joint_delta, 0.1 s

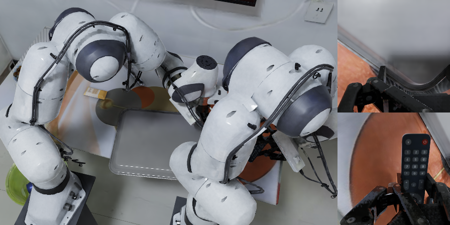R joints -36 5 -7 -149 32 122 -40, 289 -395 79, -1 61 -79, 50 69 52, 38. L joints -38 30 -8 -121 8 151 -13, 394 -168 15, 0 0 -100, 66 75 0, 88. Camera -353 -228 1136, 56 14 -82, 24 -97 0

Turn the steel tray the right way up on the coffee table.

R500500500500500500500462 L494491495479504512499499
